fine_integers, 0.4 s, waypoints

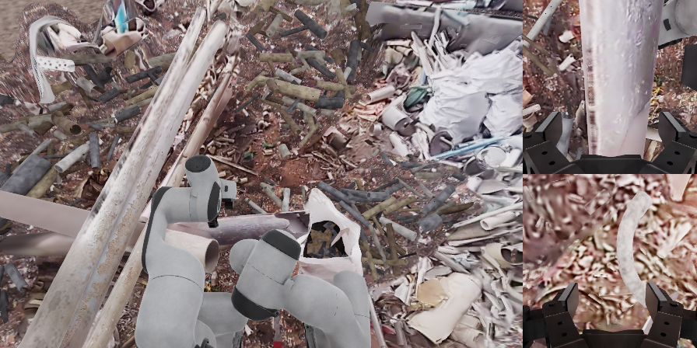R 200 77 77, 14 -4 -99, 44 -89 10, 60. L 332 219 470, 0 0 -100, -100 -2 0, 85. Camera -87 33 1412, 53 2 -85, 2 -100 -1
20043,7698,7698,29783,7021,1915,5987,33215,21861,47020,22418,-21990,64,8494

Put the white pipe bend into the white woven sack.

23257,7500,6052,28866,7200,2939,6000,33215,21861,47020,22418,-21990,64,8493
